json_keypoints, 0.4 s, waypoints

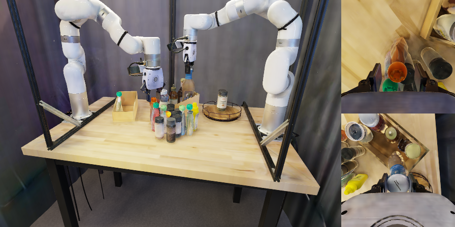R 185 -87 271, 0 0 -100, 96 -28 0, 40. L -42 75 164, 0 1 -100, 76 -65 0, 54. Camera -1010 -186 502, 91 16 -39, 17 -98 0
{"right": {"points": [185.6, -87.2, 391.2, 156.8, -79.2, 271.2, 214.2, -95.8, 271.2]}, "left": {"points": [-42.2, 74.6, 284.4, -13.7, 51.4, 164.4, -70.2, 99.1, 164.5]}}

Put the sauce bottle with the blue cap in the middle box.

{"right": {"points": [183.8, -86.9, 339.2, 173.9, -85.0, 219.2, 193.1, -90.6, 219.2]}, "left": {"points": [-42.2, 74.6, 280.4, -13.6, 51.4, 160.4, -70.4, 99.1, 160.5]}}
